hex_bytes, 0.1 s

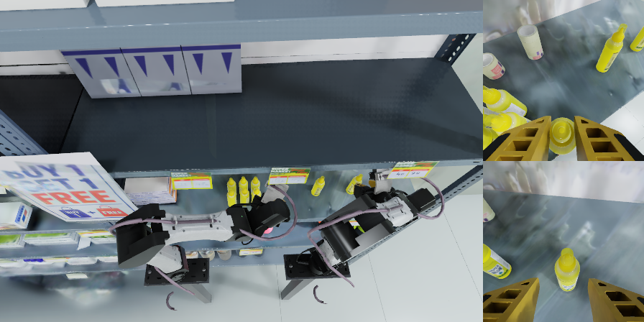R 411 861 432, -19 51 84, 98 2 21, 42. L 102 843 372, 41 57 71, 87 -1 -50, 19. Camera 984, -1 85 52, 100 1 0

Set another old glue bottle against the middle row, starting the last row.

8008008008008008008CE7D678A7C78407F87DBEF6
